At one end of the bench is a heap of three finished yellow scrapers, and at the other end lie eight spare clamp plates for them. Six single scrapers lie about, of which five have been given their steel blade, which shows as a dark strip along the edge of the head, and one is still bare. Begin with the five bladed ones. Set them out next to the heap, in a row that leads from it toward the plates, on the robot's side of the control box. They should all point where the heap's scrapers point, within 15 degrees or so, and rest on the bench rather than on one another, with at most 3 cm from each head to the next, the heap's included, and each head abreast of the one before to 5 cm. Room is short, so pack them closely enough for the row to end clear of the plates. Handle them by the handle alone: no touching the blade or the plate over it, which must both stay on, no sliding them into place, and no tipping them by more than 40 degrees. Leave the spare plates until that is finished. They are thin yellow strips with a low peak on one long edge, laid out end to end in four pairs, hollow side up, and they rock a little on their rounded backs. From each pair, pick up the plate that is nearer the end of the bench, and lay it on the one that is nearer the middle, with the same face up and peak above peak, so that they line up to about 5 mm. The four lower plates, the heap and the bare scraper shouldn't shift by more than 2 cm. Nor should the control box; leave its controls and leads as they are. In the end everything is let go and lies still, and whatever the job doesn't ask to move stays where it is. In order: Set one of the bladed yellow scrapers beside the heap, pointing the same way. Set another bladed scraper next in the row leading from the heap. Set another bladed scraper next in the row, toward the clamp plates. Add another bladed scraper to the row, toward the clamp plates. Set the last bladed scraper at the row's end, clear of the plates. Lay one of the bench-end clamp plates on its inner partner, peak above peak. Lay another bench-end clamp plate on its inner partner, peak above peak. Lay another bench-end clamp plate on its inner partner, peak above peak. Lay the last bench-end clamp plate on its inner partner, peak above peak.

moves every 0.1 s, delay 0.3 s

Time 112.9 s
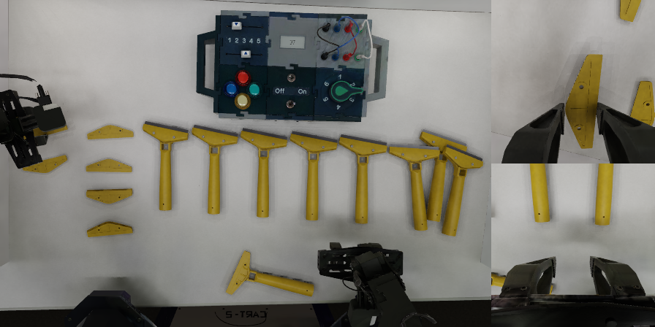C594 R552693190500600499600500499044 L385711252500600503528503404029

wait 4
L514500498500502500490
L528500498500504500490
L540500499500506500490
L545500500499506500490
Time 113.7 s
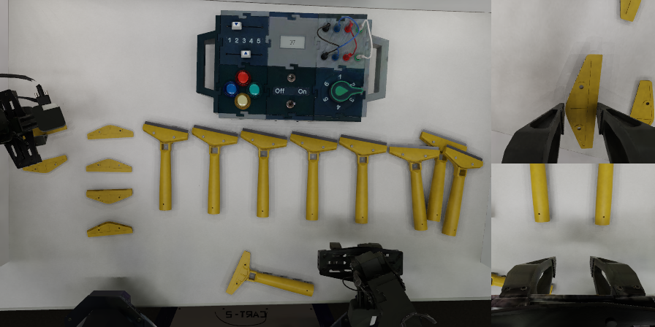C594 R552693190500600499600500499044 L387710251499600503527503404029

L531501500499505500490
L528501499500505500490
L530501497500504500490
L534502498499505500490
